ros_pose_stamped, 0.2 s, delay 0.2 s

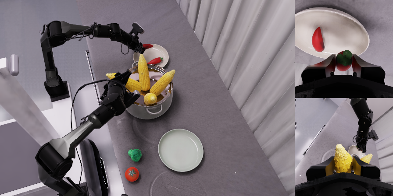R 290 41 239, 17 86 -48, 80 16 58, 39. L 484 314 86, 60 13 -79, -28 96 -6, 31. Camera 216 -600 1073, 17 51 -84, 95 -32 0
right_pose: {position: {x: 0.2897, y: 0.0412, z: 0.2392}, orientation: {x: -0.431, y: -0.745, z: -0.483, w: 0.163}}
right_gripper: {position: 0.0390}
left_pose: {position: {x: 0.4840, y: 0.3138, z: 0.0863}, orientation: {x: -0.141, y: 0.935, z: 0.019, w: 0.325}}
left_gripper: {position: 0.0309}

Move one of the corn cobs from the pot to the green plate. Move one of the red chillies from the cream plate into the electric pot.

right_pose: {position: {x: 0.2931, y: 0.0400, z: 0.2410}, orientation: {x: -0.430, y: -0.744, z: -0.486, w: 0.157}}
right_gripper: {position: 0.0000}
left_pose: {position: {x: 0.4847, y: 0.3124, z: 0.0881}, orientation: {x: -0.138, y: 0.936, z: 0.017, w: 0.325}}
left_gripper: {position: 0.0000}
